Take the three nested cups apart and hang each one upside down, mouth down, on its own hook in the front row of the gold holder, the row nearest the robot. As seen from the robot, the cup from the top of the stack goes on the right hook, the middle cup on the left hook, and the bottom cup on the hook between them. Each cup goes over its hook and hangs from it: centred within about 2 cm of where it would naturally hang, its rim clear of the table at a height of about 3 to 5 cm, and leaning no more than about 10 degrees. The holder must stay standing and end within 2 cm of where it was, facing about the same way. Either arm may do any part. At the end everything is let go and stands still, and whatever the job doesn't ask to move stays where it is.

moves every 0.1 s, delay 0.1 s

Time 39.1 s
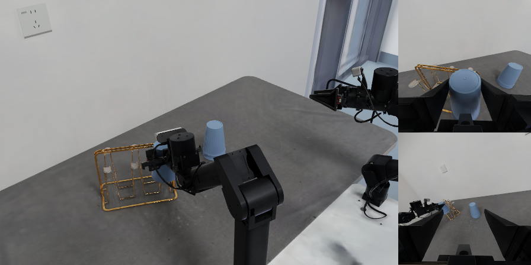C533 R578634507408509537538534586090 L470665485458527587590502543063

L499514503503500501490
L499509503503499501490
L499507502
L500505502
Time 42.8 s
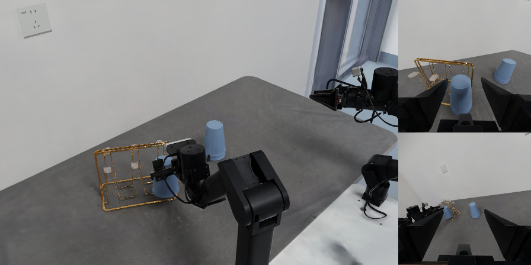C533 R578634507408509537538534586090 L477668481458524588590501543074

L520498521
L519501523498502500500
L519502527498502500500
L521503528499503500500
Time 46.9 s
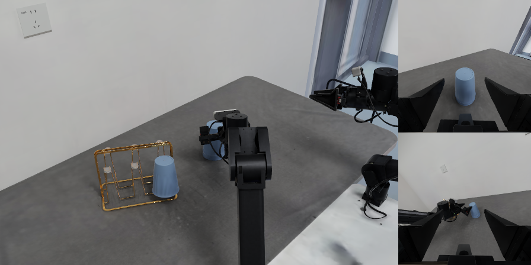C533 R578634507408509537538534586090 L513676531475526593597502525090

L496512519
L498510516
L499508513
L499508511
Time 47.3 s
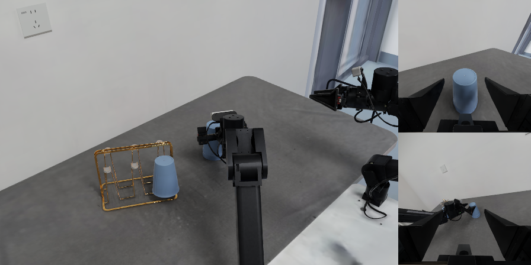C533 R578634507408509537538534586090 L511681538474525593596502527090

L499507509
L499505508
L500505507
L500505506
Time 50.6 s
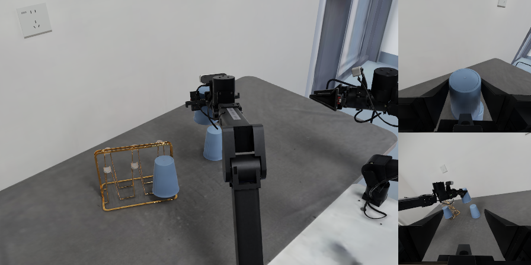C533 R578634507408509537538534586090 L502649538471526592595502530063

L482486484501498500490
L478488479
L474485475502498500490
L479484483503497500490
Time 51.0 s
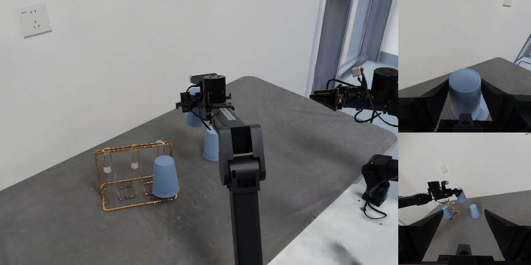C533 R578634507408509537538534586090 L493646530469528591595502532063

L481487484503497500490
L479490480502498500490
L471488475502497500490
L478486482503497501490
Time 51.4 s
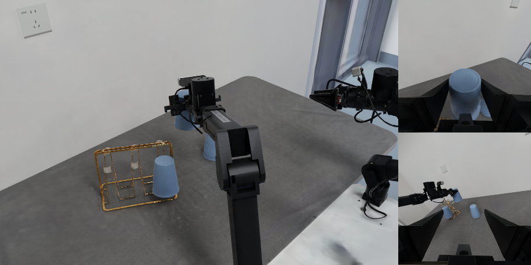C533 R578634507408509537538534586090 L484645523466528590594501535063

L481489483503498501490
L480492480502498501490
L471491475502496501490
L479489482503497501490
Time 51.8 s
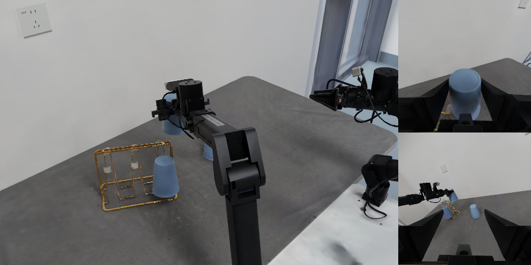C533 R578634507408509537538534586090 L477644516463528589593501538063

L482490483503498501490
L479491480502499501490
L471490475502497501490
L479490482503497501490
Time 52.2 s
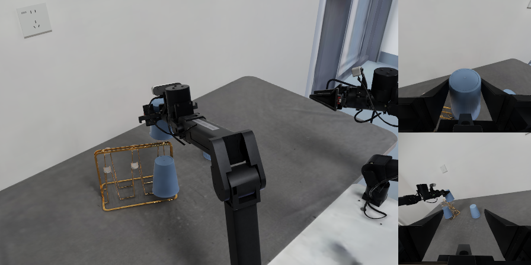C533 R578634507408509537538534586090 L468644509460528587591501541063

L483491483503498501490
L480492481502499501490
L471490475502497501490
L480491482502498501490
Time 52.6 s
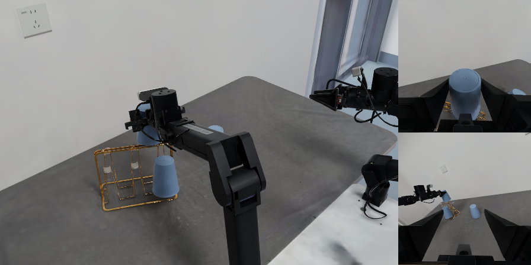C533 R578634507408509537538534586090 L457643500455527585589501546063

L483492483502499501490
L480493480502499501490
L472492474502497502490
L481491482502498502490
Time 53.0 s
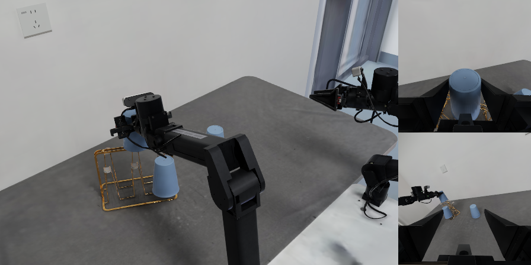C533 R578634507408509537538534586090 L447643492453528584587501549063

L484491484502500502490
L481491482502500501490
L475491478502498501490
L484491485
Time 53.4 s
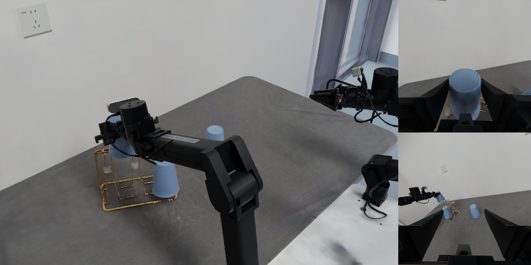C533 R578634507408509537538534586090 L439643485451527582586501551063

L490491490
L491492491
L489493489
L490494490501499502490
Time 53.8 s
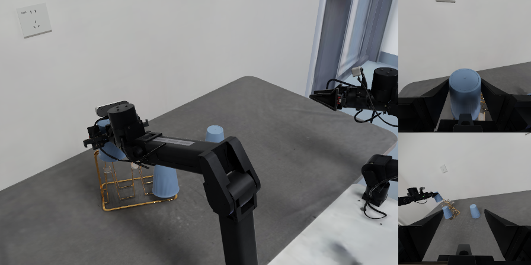C533 R578634507408509537538534586090 L433642480450527582585500552063

L494495494
L497495497
L497495497
L496494496
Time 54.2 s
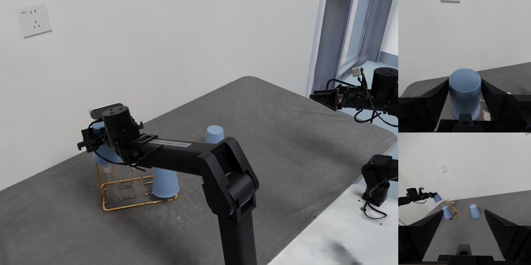C533 R578634507408509537538534586090 L431642478449527582585501553063

L494494495
L494493495
L496494496
L499494498
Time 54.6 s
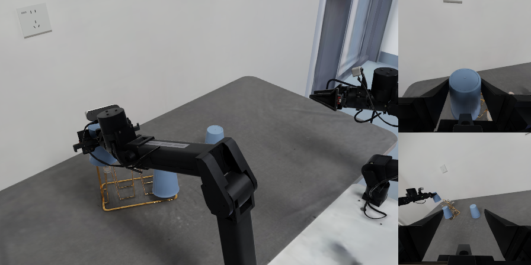C533 R578634507408509537538534586090 L428642476449527582585501553063

L500495500
L501495501
L501494500
L501494500
L501494500
L501494500
L501494500
L501494500
L501494500
L501494500
L501495500
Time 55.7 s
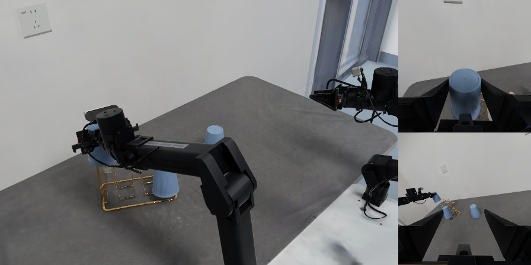C533 R578634507408509537538534586090 L428642476449526582585501553063

L500497500
hold
hold
L501508501
L502517501
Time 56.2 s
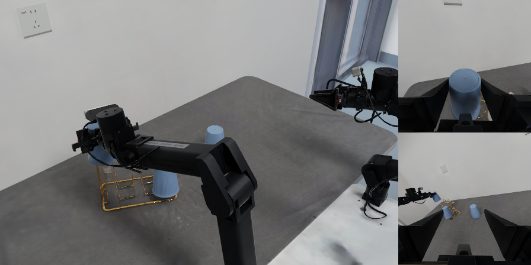C533 R578634507408509537538534586090 L428642476449525582585501553063

L501530501
L500536501
L500528501
L499527502
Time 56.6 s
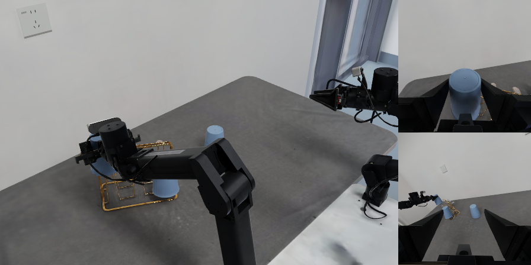C533 R578634507408509537538534586090 L429650475449525582585501552063

L498531502
L499530502
L499530502
L498527504
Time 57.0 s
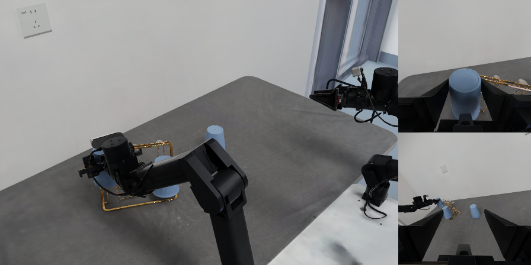C533 R578634507408509537538534586090 L429662476450526582585501552063

L498530503
L499525502
L499518502
L499517501
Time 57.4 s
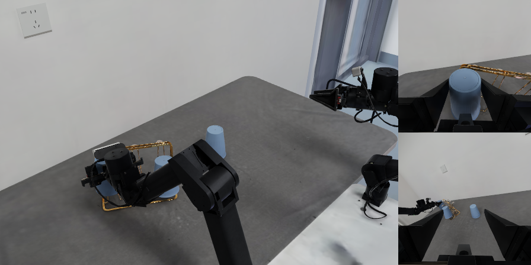C533 R578634507408509537538534586090 L428671477450525583586501552063

L499516500
L499513500
L499511500
L499512500
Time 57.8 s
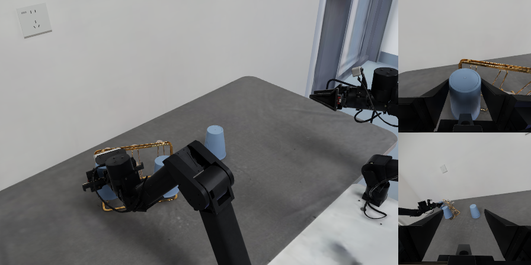C533 R578634507408509537538534586090 L428675478450525583586501552063

L500513499
L500513499
L500509499
L500506499
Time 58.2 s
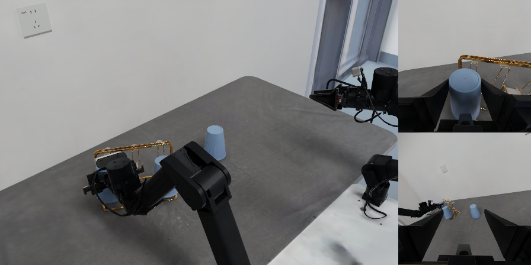C533 R578634507408509537538534586090 L428679478450525583586501552063

L500504499
L500504499
L500505499
L500504500
L500503500
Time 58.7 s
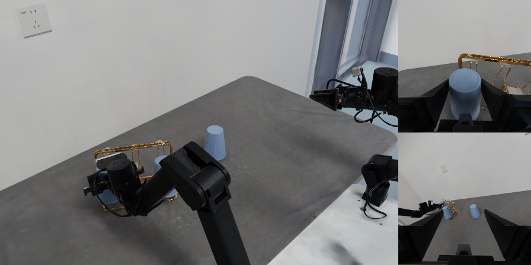C533 R578634507408509537538534586090 L428679478449525582585501552063

L499502500
L499502500
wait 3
L500501500500500499514
L500501499500500499513
L500501500500500499511
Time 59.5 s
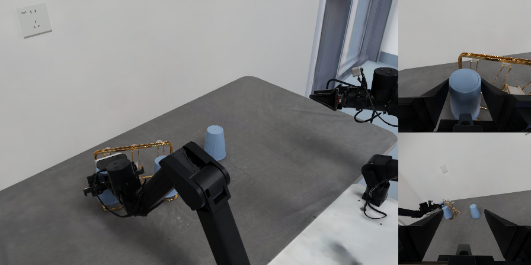C533 R578634507408509537538534586090 L428680478449525582585501552069

hold
hold
L501502499
L504495494
L508489488
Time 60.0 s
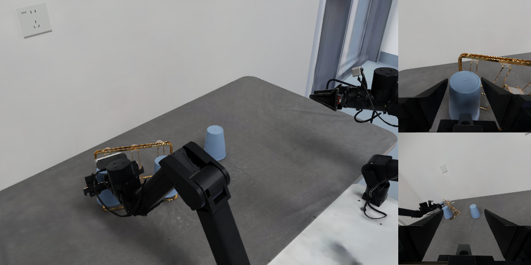C533 R578634507408509537538534586090 L428679478449525582585501552075

L512479482
L513475479
L522477488500502499500
L529481498499503499500
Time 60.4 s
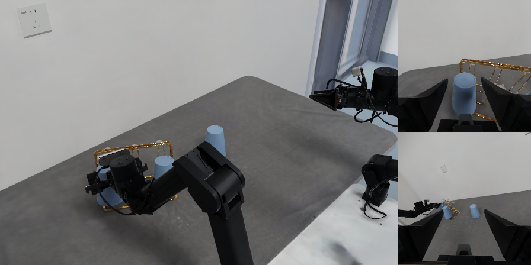C533 R578634507408509537538534586090 L432671472448524582585502553075

L534486510499504499500
L534490516498504499500
L531494517498503498500
L530494518498504498500
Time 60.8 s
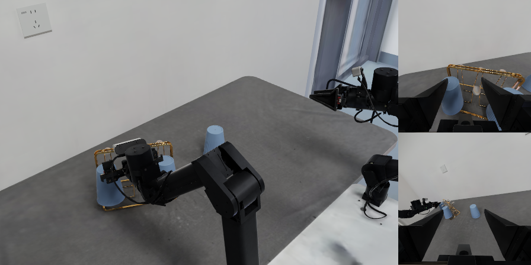C533 R578634507408509537538534586090 L443665475453525585588502548075

L529494520499504499500
L529493521499504499500
L529494521499504499500
L529493521498504499500
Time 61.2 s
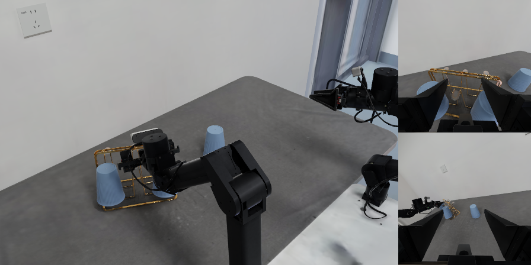C533 R578634507408509537538534586090 L456663485459527587591502542075

L529493522498505499500
L530495522498505499500
L530499522498505499500
L529501522498505499500
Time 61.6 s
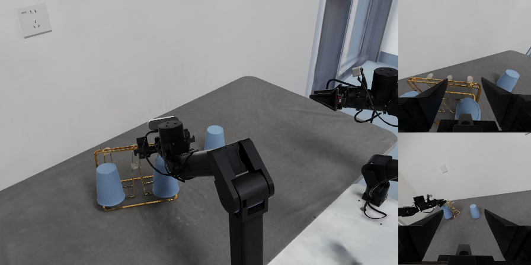C533 R578634507408509537538534586090 L468660494466528590594503535075

L529502522498505499500
L529503522498505499500
L529504522498505498500
L529507522498505498500
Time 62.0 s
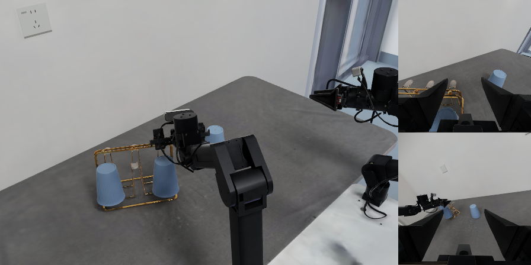C533 R578634507408509537538534586090 L480660503473530592596503527075

L529509522498505499500
L529510521498505499500
L528512521498504499500
L527514521498504499500
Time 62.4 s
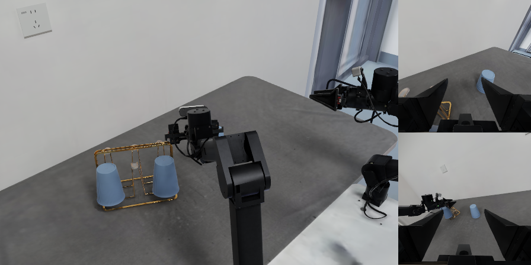C533 R578634507408509537538534586090 L490663511480532593598502521075

L526515521498504499500
L525516520499504499500
L524517519500503500500
L520516516500502500500
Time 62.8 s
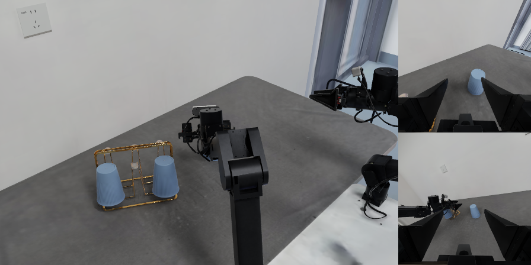C533 R578634507408509537538534586090 L502670520486534593599502514075

L512509510
L508506508500501499500
L508507508
L508510507
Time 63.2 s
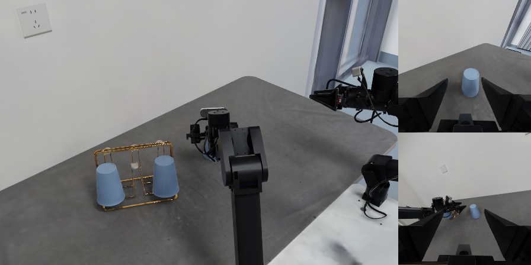C533 R578634507408509537538534586090 L507673524489534593599502511075

L508510506
L506506505500501500500
L502503503
L502503503
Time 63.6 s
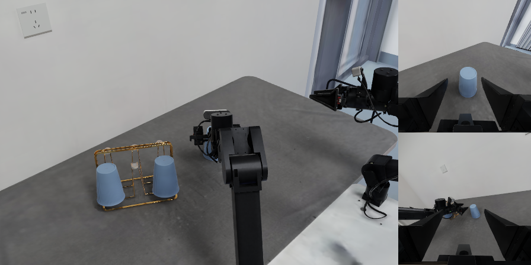C533 R578634507408509537538534586090 L510677526489535593599502511075

L504505504
L506506504
L505507504
L502504502
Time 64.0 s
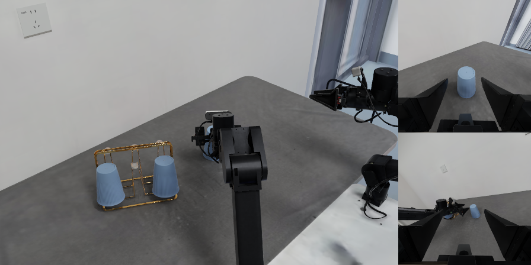C533 R578634507408509537538534586090 L511678528490535593599502510075

L500502501
hold
hold
hold
L500506507500499500516
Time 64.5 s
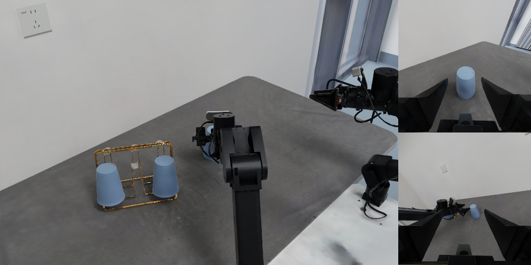C533 R578634507408509537538534586090 L512679528490535593599502510075

L500511513500499500516
L500517519499500500509
L500517521
L500514517
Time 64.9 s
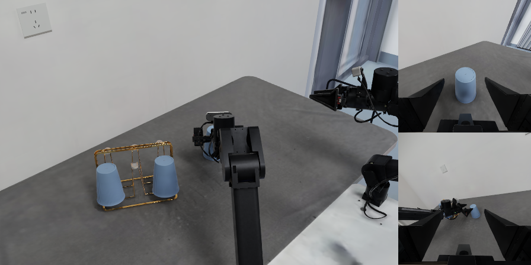C533 R578634507408509537538534586090 L511683534489534593599502511090

L500513513
L500511511
L500511510
L500509508
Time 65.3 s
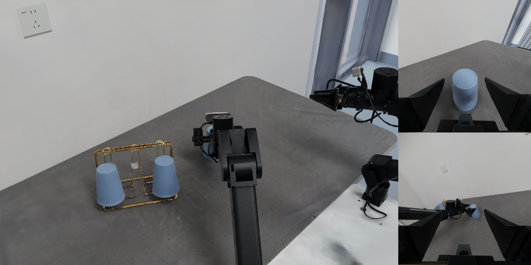C533 R578634507408509537538534586090 L511687539490534593599502510090

L500508506
L499507505
L500508505
L499508505
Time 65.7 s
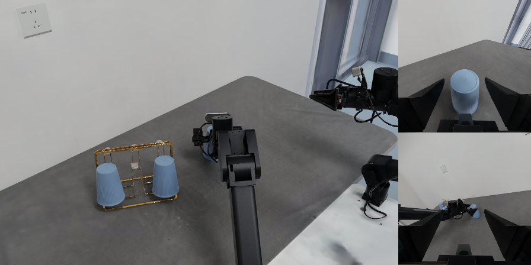C533 R578634507408509537538534586090 L511689542490534593599502510090

L499507505
L499505502
L500504500
L500503500
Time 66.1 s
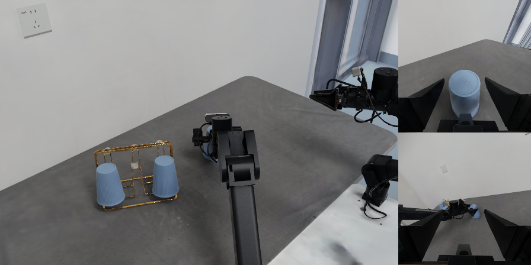C533 R578634507408509537538534586090 L511690544490534593599502510090

L500503500
L500503499
L500504499
L500504499
L500504499
L500504499
L499504499
L500504499
L500503499
L500503499
L500503499499500499460
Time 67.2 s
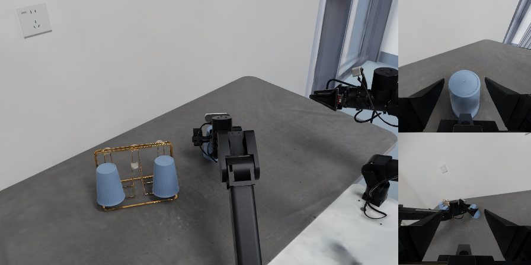C533 R578634507408509537538534586090 L511690544490534593599502510090

L500503499500500499460
L500503499500500500460
L500503499499500500460
L500503499499500500460
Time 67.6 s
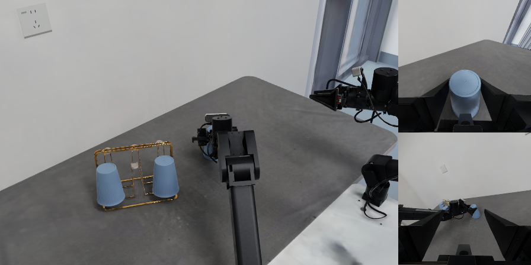C533 R578634507408509537538534586090 L511690544490534593599501511062

L500503499499500500460
L500493499
L500484499
L498466498
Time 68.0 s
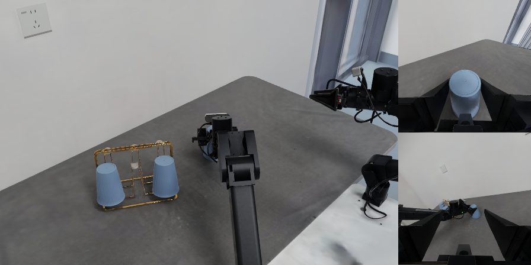C533 R578634507408509537538534586090 L511690543490535593599502511062

L496450497501499500490
L490440491
L485442486501498500490
L477449479500497500490
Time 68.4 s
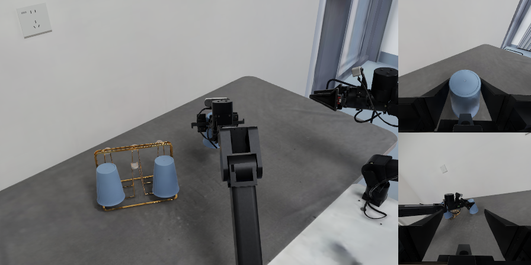C533 R578634507408509537538534586090 L510672542489535593599502511062

L473453474
L470459468500498499490
L468464465499498500490
L471473467
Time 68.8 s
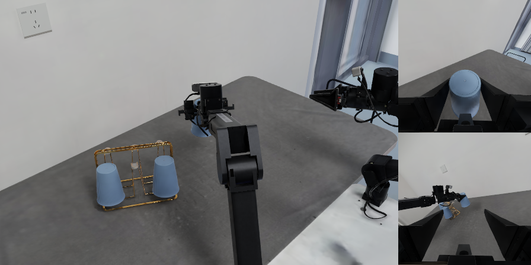C533 R578634507408509537538534586090 L498655531484535592599501516062

L475480471500499500490
L477484474
L487488484
L486488483501501501490
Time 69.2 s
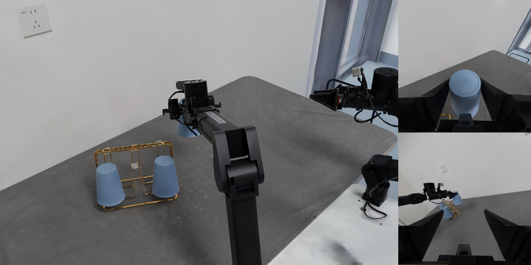C533 R578634507408509537538534586090 L488649521481535592598501520062

L482489477500500501490
L476485472
L483487481
L486490482501500500490
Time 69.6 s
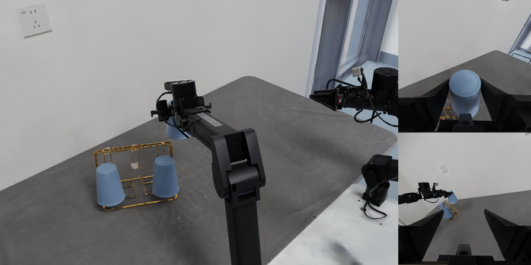C533 R578634507408509537538534586090 L479645513479535591598501522062

L484493478
L476489472501500501490
L483489481
L486492482
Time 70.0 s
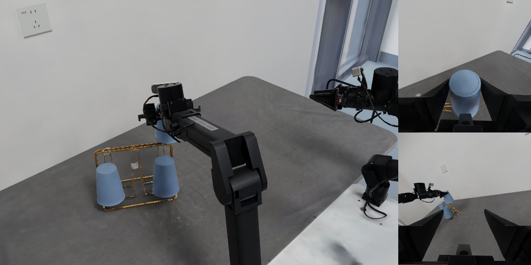C533 R578634507408509537538534586090 L472643505478535591597501524062

L484493478501501500490
L475491471
L485491481
L487493482
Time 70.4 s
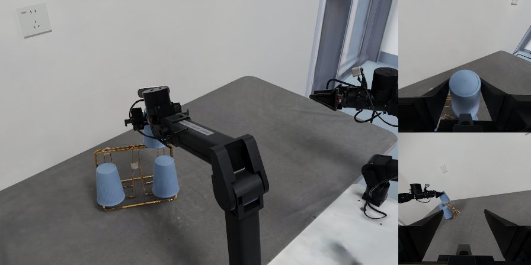C533 R578634507408509537538534586090 L465642497477535591597501525062

L485495479500502501490
L480494476
L489494484
L493495488501501500490
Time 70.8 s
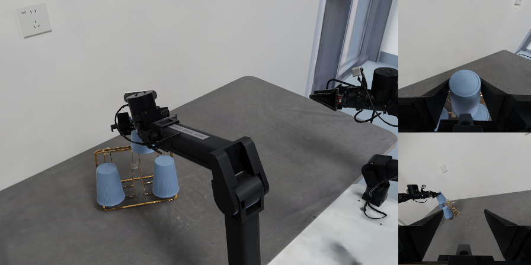C533 R578634507408509537538534586090 L456641489475536590597501526062

L494496488
L492495487
L493495489
L497495492
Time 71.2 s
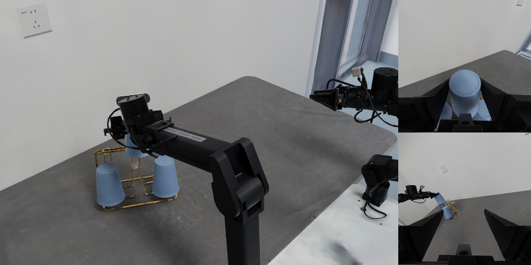C533 R578634507408509537538534586090 L453641485475536590596500526062

L500495495
L500495495
L499495495
L497495493
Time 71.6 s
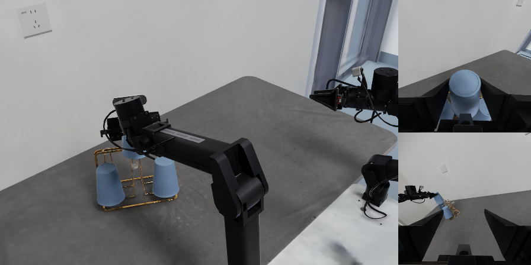C533 R578634507408509537538534586090 L451641484476536590597500526062

L498495493
L499495495
L501495497
L503495499
